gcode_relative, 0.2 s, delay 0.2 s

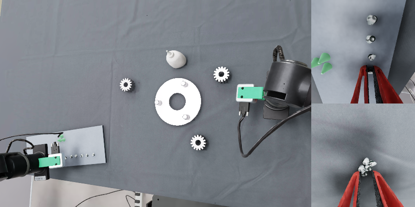R 365 -252 15, 1 1 -100, 100 -9 1, 18. L 169 419 22, 0 0 -100, -99 -16 0, 8. Camera 298 -197 703, 8 36 -93, 3 -93 -36

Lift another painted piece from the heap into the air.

T1 G91 G1 X0.4 Y-0.1 Z0.4 A0.0 B0.5 C0.0 S0.0
T2 G91 G1 X0.2 Y0.7 Z0.2 A0.4 B-0.1 C0.0 S20.2
